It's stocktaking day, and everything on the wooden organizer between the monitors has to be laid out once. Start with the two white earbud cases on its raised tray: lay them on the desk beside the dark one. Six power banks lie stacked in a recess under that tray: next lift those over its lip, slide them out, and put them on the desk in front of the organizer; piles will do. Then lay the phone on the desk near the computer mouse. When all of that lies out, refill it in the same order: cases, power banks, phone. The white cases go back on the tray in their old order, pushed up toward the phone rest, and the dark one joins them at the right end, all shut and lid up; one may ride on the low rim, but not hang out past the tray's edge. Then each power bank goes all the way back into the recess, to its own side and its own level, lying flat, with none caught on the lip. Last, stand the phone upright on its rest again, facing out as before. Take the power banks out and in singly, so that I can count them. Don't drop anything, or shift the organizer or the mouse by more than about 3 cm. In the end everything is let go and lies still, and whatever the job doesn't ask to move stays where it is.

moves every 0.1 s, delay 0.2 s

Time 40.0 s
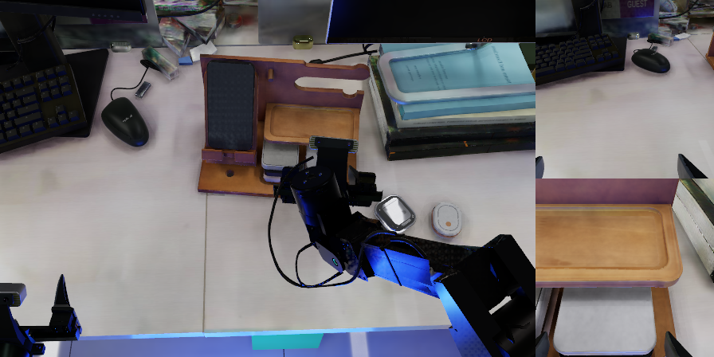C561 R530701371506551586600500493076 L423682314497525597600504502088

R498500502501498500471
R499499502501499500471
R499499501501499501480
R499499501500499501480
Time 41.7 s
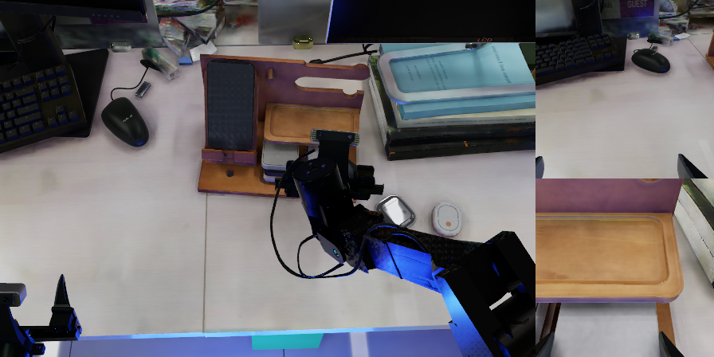C561 R531699372506551586600501493068 L423682314497525597600504502088

hold
hold
hold
hold
hold
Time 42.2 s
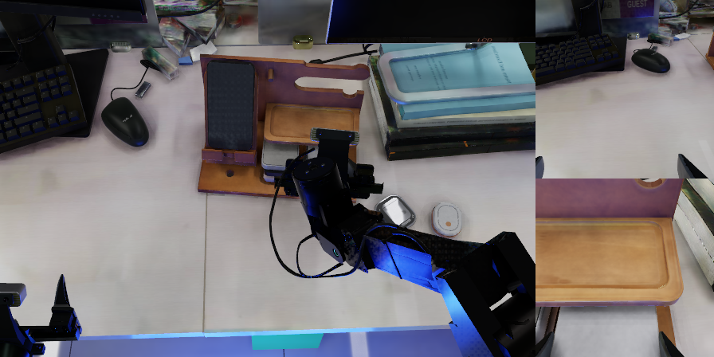C561 R531699372506550586600501493068 L423682314497525597600504502088

R500500487
R499499474500501500490
R496502460
R495504452
R496504447
R496505444
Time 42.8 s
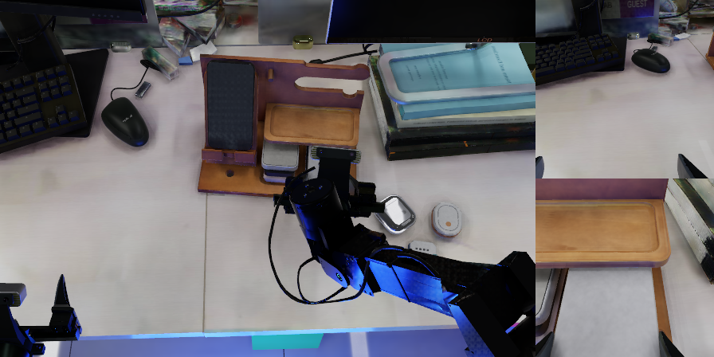C561 R530698359506550587600501493068 L423682314497525597600504502088

R499511441499500498490
R503517440498498497490
R506520443498497497490
R507521446499496497490
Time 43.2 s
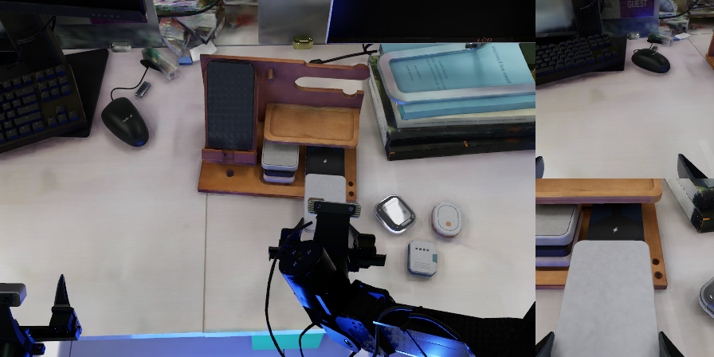C561 R528700336503549587600502495068 L423682314497525597600504502088

R507519460499497497490
R508516473499499497490
R507516487
R507519493499501497490
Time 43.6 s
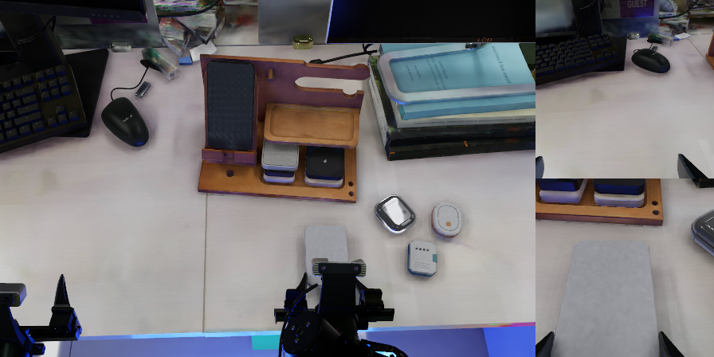C561 R529705321498550587600502502068 L423682314497525597600504502088

R507514497500501497490
R505507498500501497490
R505504499500501497515
R505504498499501496515
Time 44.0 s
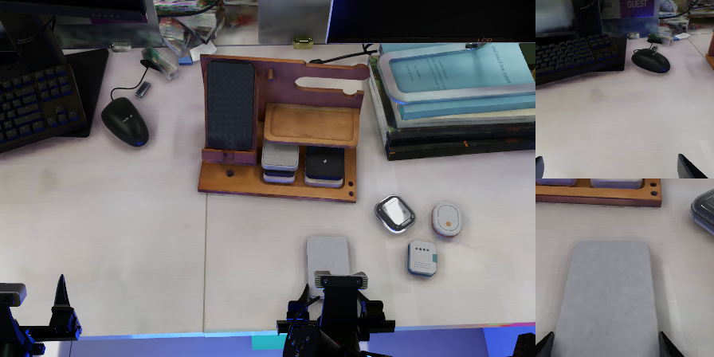C561 R530709319498550587600502501068 L423682314497525597600504502088

R505505498499500496511
R505509496497499495500
R505509496497499496500
R503506497498499497500
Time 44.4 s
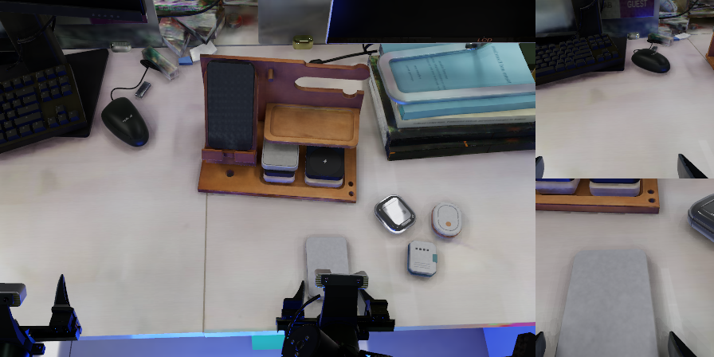C561 R530709320499549587600501500081 L423682314497525597600504502088

R499503498499499499500
R496500499499498501500
R496499500
R497500500
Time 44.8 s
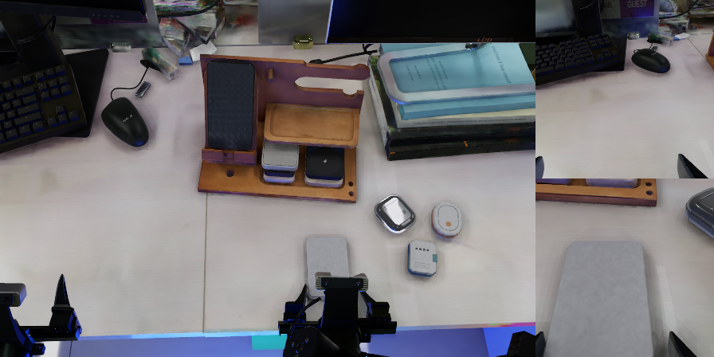C561 R530710319500549587600500500081 L423682314497525597600504502088

hold
hold
hold
hold
hold
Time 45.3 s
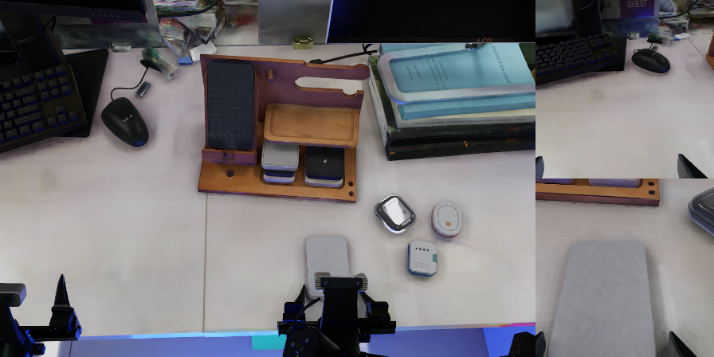C561 R530710319499550587600500501081 L423682314497525597600504502088

hold
hold
hold
R499489501
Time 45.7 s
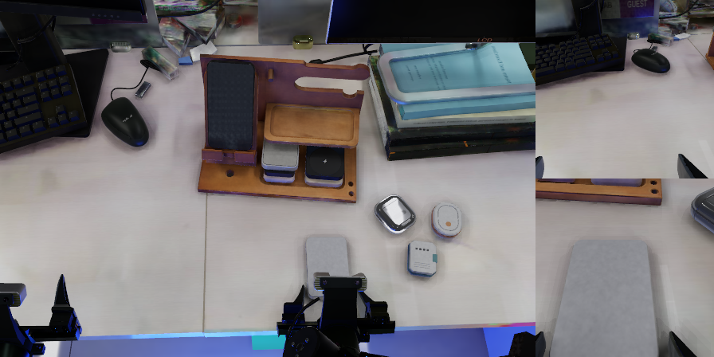C561 R530710319498550586600500502081 L423682314497525597600504502088

R499479502
R496482509
R495491514498500497500
R489494527498500498496
R484493538499501499500
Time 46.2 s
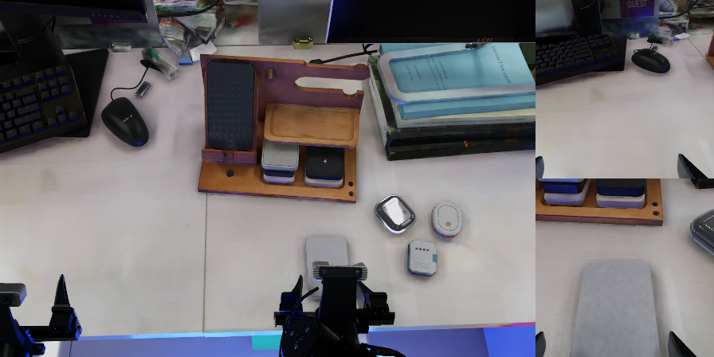C561 R528703323498550587600502501081 L423682314497525597600504502088

R481491546500502500500
R480490548501502500500
R480490548501502500500
R481491548500502499500
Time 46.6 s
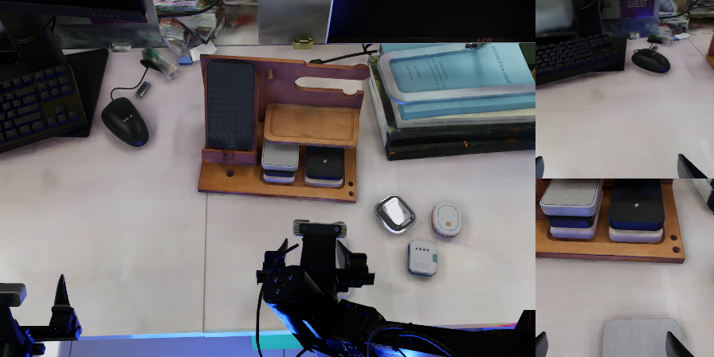C561 R521699340501550587600502497078 L423682314497525597600504502088

R482492545499502499500
R483493543499502499500
R486496532
R491498522
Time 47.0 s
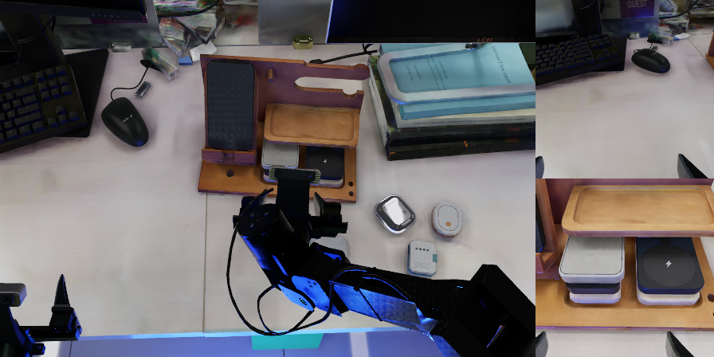C561 R513695358504549587600502494078 L423682314497525597600504502088

R495500510
R499500503
hold
hold
